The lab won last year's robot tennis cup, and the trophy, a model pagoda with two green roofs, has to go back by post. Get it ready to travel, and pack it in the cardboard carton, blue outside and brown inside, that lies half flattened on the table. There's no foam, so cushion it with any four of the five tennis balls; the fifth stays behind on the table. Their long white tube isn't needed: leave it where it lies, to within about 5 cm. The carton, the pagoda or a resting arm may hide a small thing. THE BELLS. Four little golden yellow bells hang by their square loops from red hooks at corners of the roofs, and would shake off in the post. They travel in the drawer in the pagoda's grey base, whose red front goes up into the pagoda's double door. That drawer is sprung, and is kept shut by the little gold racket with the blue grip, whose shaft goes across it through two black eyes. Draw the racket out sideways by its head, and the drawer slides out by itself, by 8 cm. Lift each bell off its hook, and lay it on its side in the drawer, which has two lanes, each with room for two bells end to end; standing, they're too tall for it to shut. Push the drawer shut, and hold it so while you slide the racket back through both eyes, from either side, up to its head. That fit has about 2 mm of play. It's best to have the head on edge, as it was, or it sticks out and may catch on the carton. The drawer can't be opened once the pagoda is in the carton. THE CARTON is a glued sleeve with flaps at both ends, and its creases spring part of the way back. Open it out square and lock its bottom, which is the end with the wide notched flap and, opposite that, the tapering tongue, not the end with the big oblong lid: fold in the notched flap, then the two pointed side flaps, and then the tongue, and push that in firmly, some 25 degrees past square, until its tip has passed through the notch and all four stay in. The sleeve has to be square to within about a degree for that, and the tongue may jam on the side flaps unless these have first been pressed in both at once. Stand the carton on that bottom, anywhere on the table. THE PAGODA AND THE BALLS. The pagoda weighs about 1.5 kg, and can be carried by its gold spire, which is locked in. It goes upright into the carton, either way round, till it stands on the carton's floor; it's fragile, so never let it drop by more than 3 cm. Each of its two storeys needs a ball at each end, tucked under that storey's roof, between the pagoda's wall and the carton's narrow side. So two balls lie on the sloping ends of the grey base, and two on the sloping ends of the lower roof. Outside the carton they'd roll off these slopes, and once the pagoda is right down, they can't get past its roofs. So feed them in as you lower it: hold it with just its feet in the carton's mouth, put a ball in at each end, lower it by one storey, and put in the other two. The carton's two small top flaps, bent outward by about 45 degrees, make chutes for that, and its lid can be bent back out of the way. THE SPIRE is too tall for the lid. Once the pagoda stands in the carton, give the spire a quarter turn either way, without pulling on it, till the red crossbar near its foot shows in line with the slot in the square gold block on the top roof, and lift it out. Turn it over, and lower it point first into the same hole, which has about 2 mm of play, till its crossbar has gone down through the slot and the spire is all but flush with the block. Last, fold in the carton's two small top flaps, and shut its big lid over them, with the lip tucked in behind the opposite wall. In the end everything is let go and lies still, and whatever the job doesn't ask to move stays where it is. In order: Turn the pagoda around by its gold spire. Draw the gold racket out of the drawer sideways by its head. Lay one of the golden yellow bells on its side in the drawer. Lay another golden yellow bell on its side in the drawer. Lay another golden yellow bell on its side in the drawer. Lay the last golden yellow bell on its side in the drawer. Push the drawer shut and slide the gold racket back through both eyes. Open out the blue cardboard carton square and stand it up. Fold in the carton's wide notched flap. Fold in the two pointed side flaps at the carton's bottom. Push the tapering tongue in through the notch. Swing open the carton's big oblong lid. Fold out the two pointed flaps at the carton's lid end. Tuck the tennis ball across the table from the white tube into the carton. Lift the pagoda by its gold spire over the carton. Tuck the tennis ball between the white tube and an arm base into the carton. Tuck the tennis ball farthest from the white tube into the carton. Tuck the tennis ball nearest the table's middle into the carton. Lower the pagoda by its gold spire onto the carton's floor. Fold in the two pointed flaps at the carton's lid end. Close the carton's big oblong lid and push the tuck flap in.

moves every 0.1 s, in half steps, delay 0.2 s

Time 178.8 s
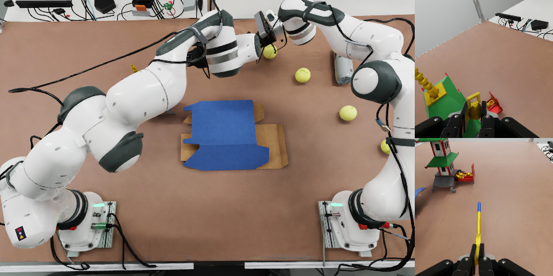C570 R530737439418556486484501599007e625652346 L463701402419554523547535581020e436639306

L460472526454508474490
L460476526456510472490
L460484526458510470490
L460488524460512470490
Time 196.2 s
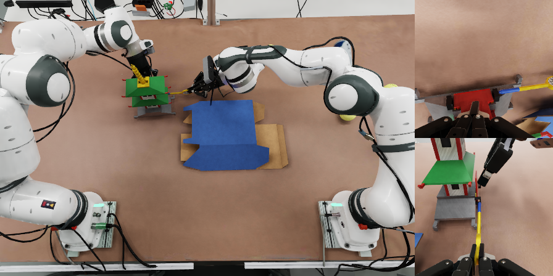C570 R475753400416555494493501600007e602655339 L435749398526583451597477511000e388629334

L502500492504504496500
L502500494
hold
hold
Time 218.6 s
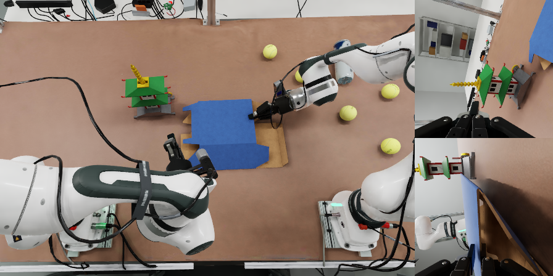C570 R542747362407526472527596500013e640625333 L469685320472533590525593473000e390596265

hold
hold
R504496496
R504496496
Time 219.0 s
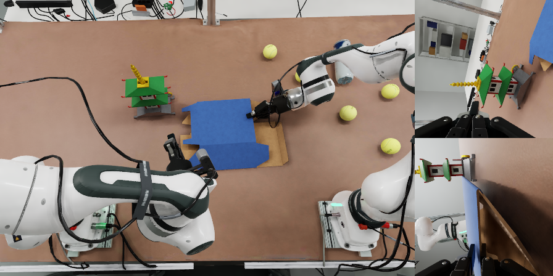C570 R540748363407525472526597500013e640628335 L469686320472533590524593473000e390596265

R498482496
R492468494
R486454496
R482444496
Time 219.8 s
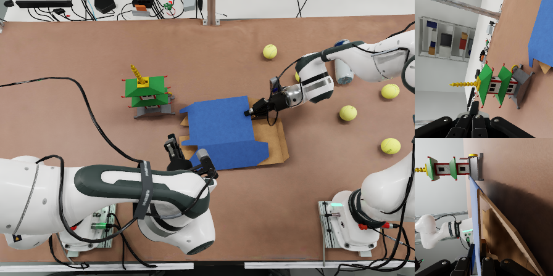C570 R537742364407523471524597502013e639625333 L469686320472533590524593473000e390596265

R494454486496504494486
R500468484496502494486
R506482486496502494487
R508488486494504496500
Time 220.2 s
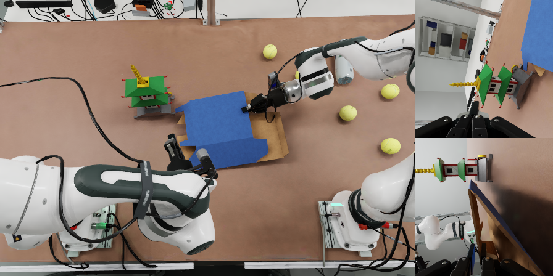C570 R534735365407523471524597502009e637621329 L469686320472533590524593473000e390596265

R508492488494504496500
R508492490494504496500
R508490492496504496496
R506490496
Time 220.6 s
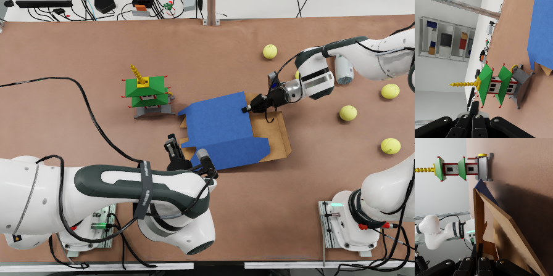C570 R534734364407524471524597502004e637620328 L469686320472533590524593473000e390596265

R506492498
R504496500
hold
R500504504
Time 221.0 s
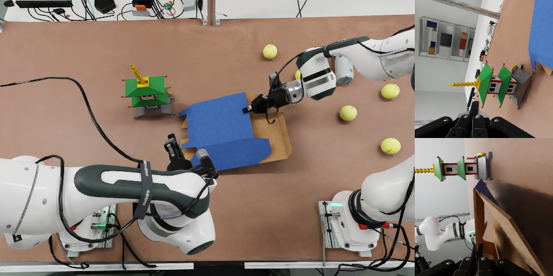C570 R535733363407525472526597500004e637618326 L469686320472533590524593473000e390596265

R498504504
R498504504
R496504502
R496504502
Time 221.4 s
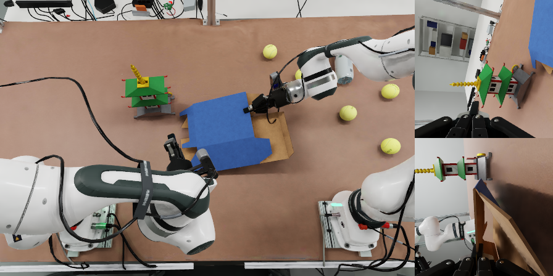C570 R535733363407525472526596500004e637617326 L469686320472533590524593473000e390596265

R496504502
R496504502
R496504502
R496502502
R496502504
R498500504
R498498506
R498498506
R498498506
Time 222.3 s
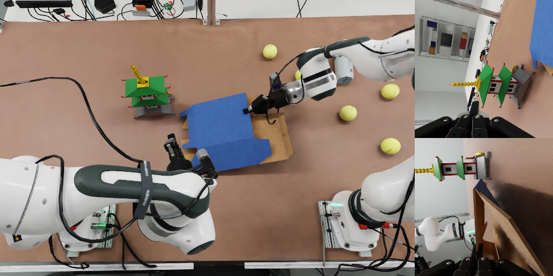C570 R535733362407525472526596499004e637617326 L469686320472533590524593473000e390596265

hold
hold
hold
hold
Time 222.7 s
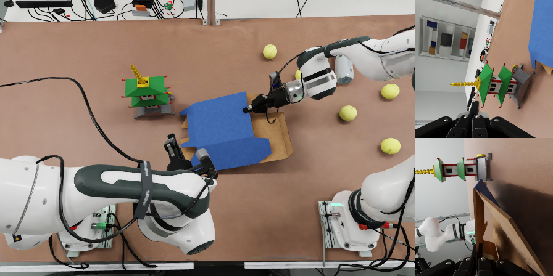C570 R535733363407525472526597500004e637618326 L469686320472533590524593473000e390596265

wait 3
R514474504510492506496
R528448510518486512496
R536436510520484516496
R546420510526478516496
R550412508530476516496
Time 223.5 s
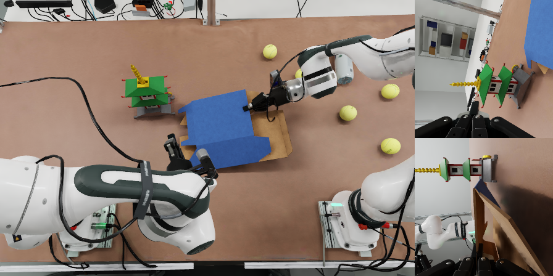C570 R535730365407522472522598505004e638618326 L469686320472533590524593473000e390596265

R542424502526476512496
R536420502528476512496
R530416500532472514496
R524432496526476510496
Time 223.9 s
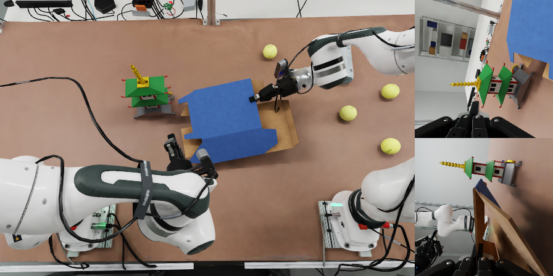C570 R540719369407516468510598519004e641616324 L469686320472533590524593473000e390596265

R522430502528474512496
R522428504532472514496
R518422508538470518496
R516420512540470520496
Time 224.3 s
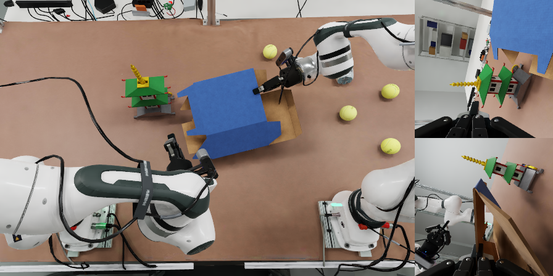C570 R542708371409513461499594533004e641614322 L469686320472533590524593473000e390596265

R514426514540468520496
R512434514540468520496
R508446516540468522496
R506456518540468522496
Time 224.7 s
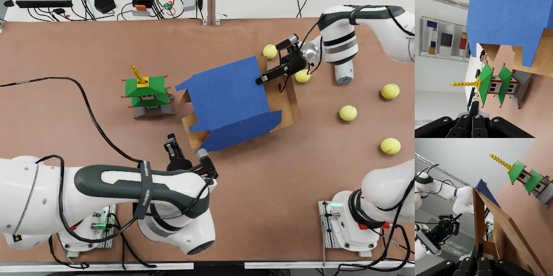C570 R542695375412511453483584551004e642614322 L469686320472533590524593473000e390596265

R504470520538468524496
R502478522538468524496
R500490522538466524496
R498498522538466524496
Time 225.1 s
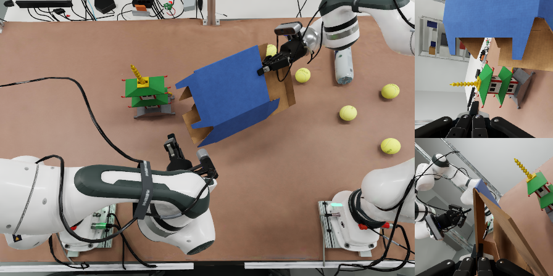C570 R542687378417511445466568564004e642616325 L469686320472533590524593473000e390596265

R494510522540466522496
R492518522540466522496
R492528520540466522496
R494536520540466520496
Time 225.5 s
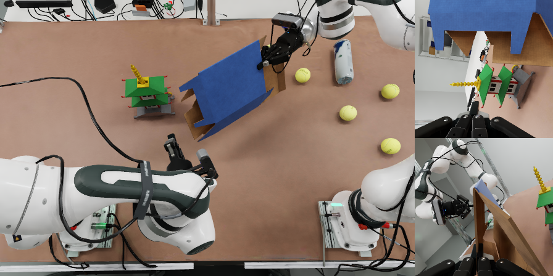C570 R541685382424512437449548571004e642623331 L469686320472533590524593473000e390596265

R494550518540466520496
R496562518538466520496
R496570518538466520496
R496578518538468520496
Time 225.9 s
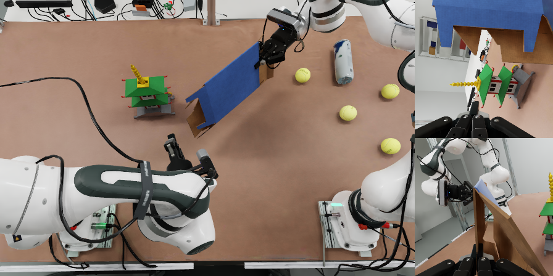C570 R540689385431517430434525571004e639631337 L469686320472533590524593473000e390596265

R502576510532472516496
R512572502524476510496
R528560486516484504496
R540550474508488498496
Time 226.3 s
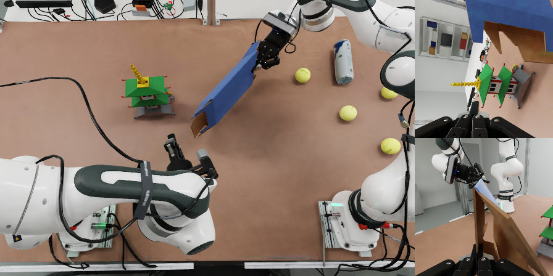C570 R539699387437522425424504565004e636641342 L469686320472533590524593473000e390596265

R550540464506490494496
R560538454504492492496
R564542446502494490496
R566544442502494488496
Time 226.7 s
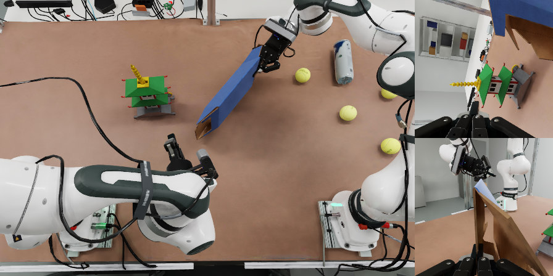C570 R542705386439522424422498563004e637644344 L469686320472533590524593473000e390596265

R562548442502494486496 L526496486506512506519
R558552444504494484496 L552492470512522514519
R544546452504494484496 L554494470512522514517
R544554454504494482496 L568496474516526520527
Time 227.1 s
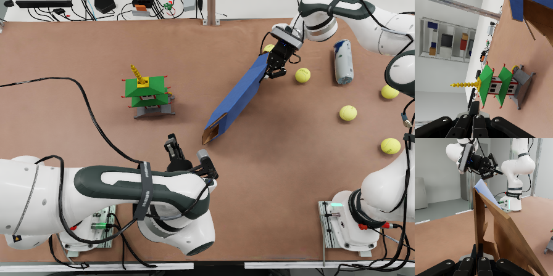C570 R548709382439520424422498562004e641642343 L470685319474532591524594474008e390596265

R544562454504494482496 L582496486518530524522
R544570456504494482496 L592520498518530524540
R542574458504494482496 L594546504516526522528
R538572462504494482496 L586562506512520520518
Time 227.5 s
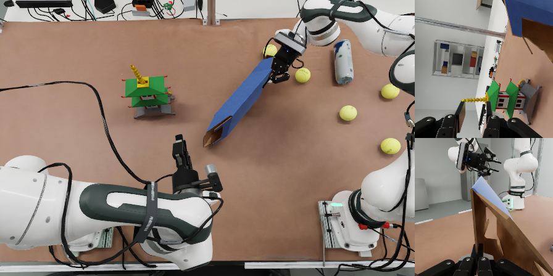C570 R552713379439520423422499562004e643640342 L479681316486522597515597481037e394597265

R532572466504494482496 L578580504508514518516
R528570470504494482496 L574590500506510514510
R524570472504496484496 L570596498506508510510
R522568476504496486496 L568600496504506506507
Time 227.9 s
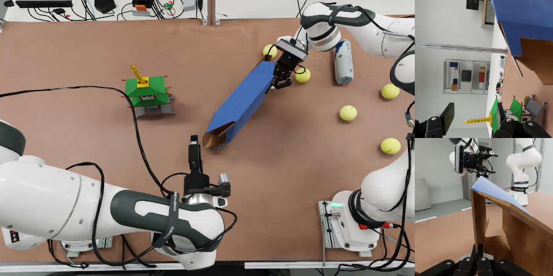C570 R555719376440521423421502562004e644640342 L490687316496514599506599486066e405601268

R520568478504494486496 L566604494504504506508
R518566480504494486496 L564606496504504504506
R516564484504494486496 L562606496504504504506
R514562484504494486496 L560608494504502504505
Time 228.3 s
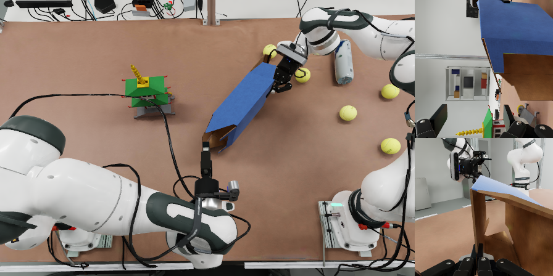C570 R557724375440521423422503562004e644641342 L499699315500512599502599488078e418607271

R514560486504494486496 L556602494502502504505
R514554486504494486496 L544582496
R512546486504494486496 L538572498502500502506
R512540488504494488496 L532560500502500502506
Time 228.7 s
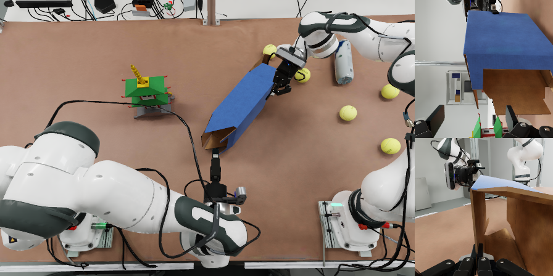C570 R557728374440521423422504562004e644643343 L506712314503510599501599490084e429616272

R512536488504494488496 L530554500502500502505
R512534488504494488496 L526550500
R512534488504494488496 L524546500
R510530488504494488496 L520544502
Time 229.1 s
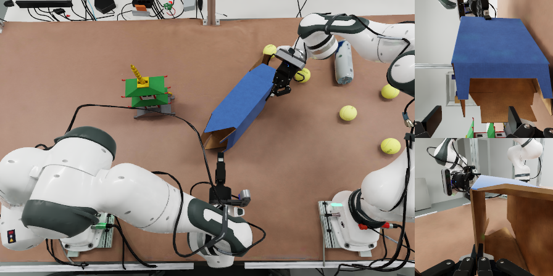C570 R557729374440521423422504562004e644644344 L510719313503510599500600490089e435622272

R508520490502494492496 L518540502
R508512490502496494496 L516538502502502502500
R508504494 L516538502
R506498498 L514538502
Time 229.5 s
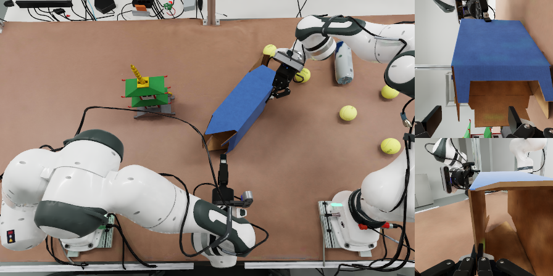C570 R558733373442525422421506561004e643644344 L512722313503510599500600490089e438626272

R506496498 L510532502
R504496498 L508528502
R504494498 L506522504
R504494498 L506520504
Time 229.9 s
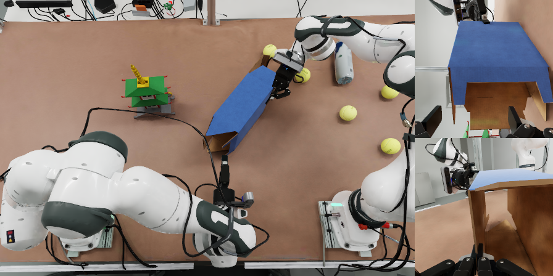C570 R558734373443526422420506560004e643644344 L513724313504509600500600491089e439627272

R504494498 L506520504
R504494498 L506520504
R502494498 L504518504
R502496498 L502514502
R500496500 L502508500
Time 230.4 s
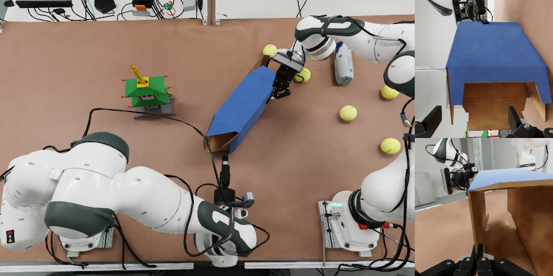C570 R559734373443526422420507560004e643644344 L514726313504509600500600491089e440629272

hold
L502496498
L500494500
L498496500
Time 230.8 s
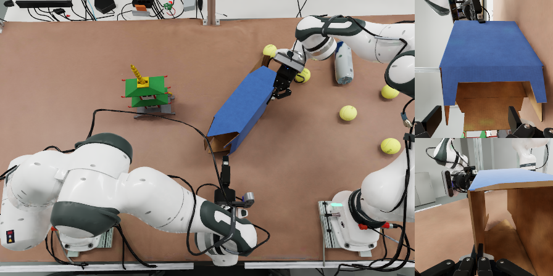C570 R559733373444527422420507560004e643643343 L514728313504509600499600491089e441630272

L498496502
L498496502
L498496502
L498496502
L498496500
L498496500
L508460506
L520422512
L530390518498500498500
L534372522
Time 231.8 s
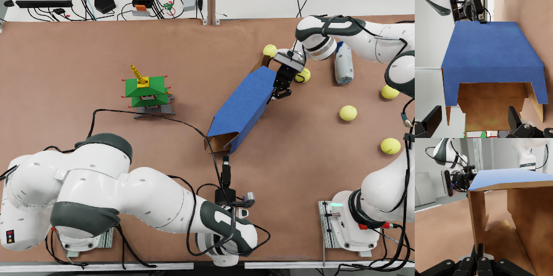C570 R559733373443527422420507560004e643643343 L515726313504508600500600492089e441629272

L522394536
L510426546494502504500
L498464552492502506500
L488486556494504506500
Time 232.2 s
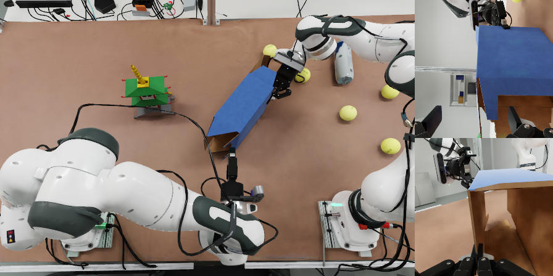C570 R559733373443527422420507560004e643643343 L520709317503506600503600494089e436623273

L478500554496504506500
L472504548496506508500
L470504544496506506500
L472500542496508506500
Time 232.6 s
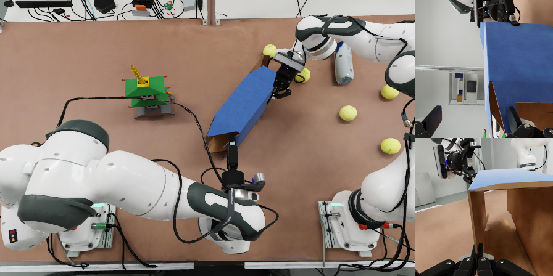C570 R559733373443527422420507560004e643643343 L519705325501508600503600492089e432619275

L476498546496506504500
L478498550496506502500
L484498554496504502500
L490498556496504502500
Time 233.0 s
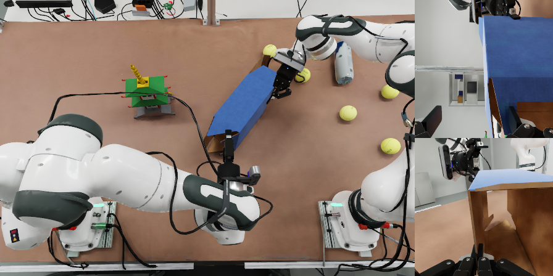C570 R559733373443527422421507560004e643643343 L516706330502508600501600492089e430618277

L498498554
L504498550498504502500
L510500546498504502500
L514500544496504502500
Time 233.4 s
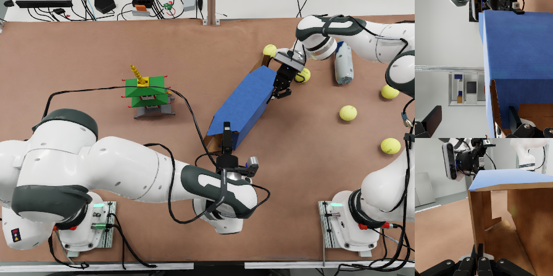C570 R559733373443526422421507560004e643643343 L515705337502508600502600492089e429617280

L514502534496504502500
L512502526496504504500
L510502520496502504500
L508502514496502504500
